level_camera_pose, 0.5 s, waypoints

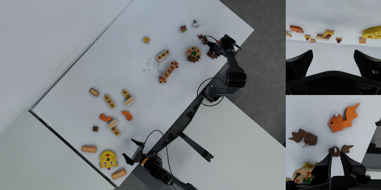R 461 1306 339, 0 100 -1, 81 0 -58, 26. L -91 1249 -276, -74 46 49, -52 7 -85, 100. Camera 1340, 0 100 4, 100 0 0
R615827335500600499581500442026 L477812181426546549448507415100

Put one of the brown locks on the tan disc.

R615828335500600499582500442025 L477812181426546549448508415100
